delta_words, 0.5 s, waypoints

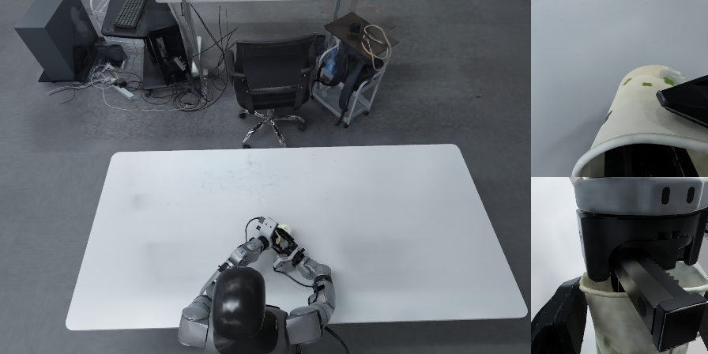R 22 1111 442, -71 -15 68, 41 -88 23, 65. L 48 1130 471, 61 46 65, 77 -16 -61, 0. Camera 1196, -1 85 53, 100 1 0

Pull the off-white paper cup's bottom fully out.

R left 9 up 6 near 4 tipaway 1 ccw 2 tipleft 1 close 5 L left 40 up 25 near 35 ccw 2 tipleft 1
